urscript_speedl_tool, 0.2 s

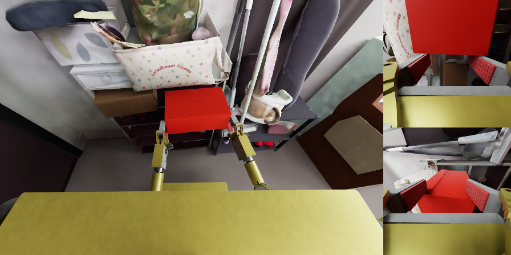R 190 521 398, -27 -17 95, -3 99 17, 72. L -132 523 361, 4 -18 98, 0 98 18, 73. Base. Camera 596, 0 83 56, 100 0 0

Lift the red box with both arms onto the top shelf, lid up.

speedl(in_tool([0.001, 0.001, 0.007, 0.00, 0.00, 0.00]), a=5) # right
rq_move(35) # right
speedl(in_tool([-0.004, 0.001, 0.006, 0.00, 0.00, 0.00]), a=5) # left
rq_move(33) # left
set_base([0.000, 0.000, 0.00])
